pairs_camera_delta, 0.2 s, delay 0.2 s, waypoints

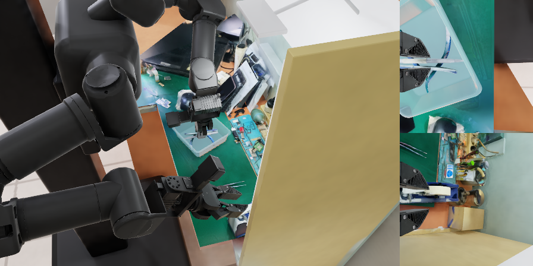R 106 186 871, 75 17 64, 36 70 -61, 33. L -1 -2 1254, -8 35 93, -23 -92 32, 18. Camera 988, -1 -66 -75

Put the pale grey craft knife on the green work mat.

R: position x=-1 y=+0 z=+0 rotation rx=+0.1 ry=+0.1 rz=+0.1 grip=-1 | L: position x=-1 y=+7 z=+9 rotation rx=-0.4 ry=+0.0 rz=+0.2 grip=-1
